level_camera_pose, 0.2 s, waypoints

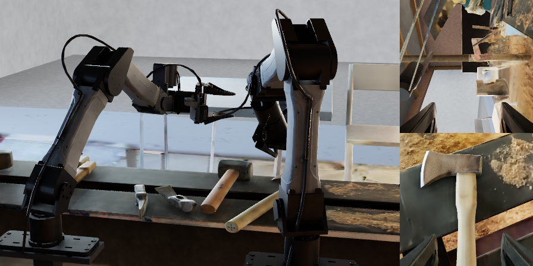R 206 419 1430, 35 77 53, 84 -2 -54, 55. L 77 334 1592, 99 4 -9, -4 100 -1, 54. Camera 532, 0 25 97, 100 0 0
R552605607535577553584498446055 L519583648599504491496600499054

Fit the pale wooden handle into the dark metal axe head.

R552606608536578552584497446055 L519583648599504491496600499055
